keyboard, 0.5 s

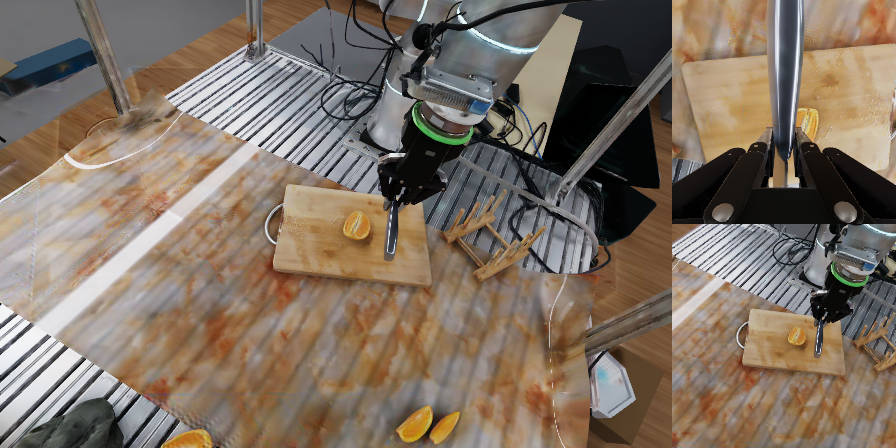R 165 508 442, -12 99 2, -98 -13 14, 13. Camera 693, 9 79 60, 99 -12 0

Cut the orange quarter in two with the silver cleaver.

> a43 f50 w7 e6 j1 x13
